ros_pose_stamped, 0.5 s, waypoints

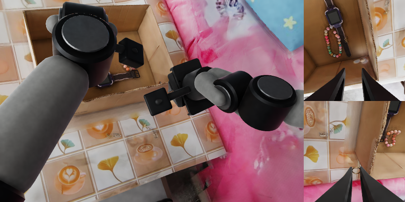R 459 -122 136, 24 0 -97, 96 15 24, 12. L 537 80 162, 2 -2 -100, -96 27 -2, 26. Camera 310 166 629, 25 -41 -88, -32 -89 32
right_pose: {position: {x: 0.4591, y: -0.1218, z: 0.1358}, orientation: {x: 0.647, y: 0.753, z: 0.078, w: 0.092}}
right_gripper: {position: 0.0124}
left_pose: {position: {x: 0.5370, y: 0.0797, z: 0.1620}, orientation: {x: -0.604, y: 0.797, z: -0.015, w: 0.001}}
left_gripper: {position: 0.0257}

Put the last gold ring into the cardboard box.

right_pose: {position: {x: 0.5717, y: -0.1025, z: 0.1276}, orientation: {x: 0.637, y: 0.752, z: 0.106, w: 0.133}}
right_gripper: {position: 0.0100}
left_pose: {position: {x: 0.4424, y: 0.0746, z: 0.1387}, orientation: {x: -0.600, y: 0.800, z: 0.000, w: -0.001}}
left_gripper: {position: 0.0258}
